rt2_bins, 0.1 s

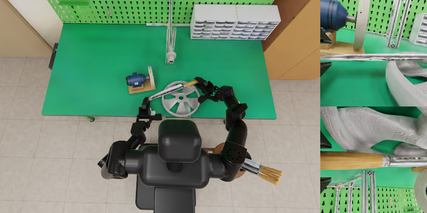R 628 -199 61, 68 65 -34, 29 19 94, 47. L 462 174 45, 96 -10 -27, -29 -18 -94, 29. Camera -11 52 1283, 32 2 -95, 4 -100 -1

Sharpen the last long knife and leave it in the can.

0 128 128 127 128 128 128 246 128 127 128 127 127 127 255
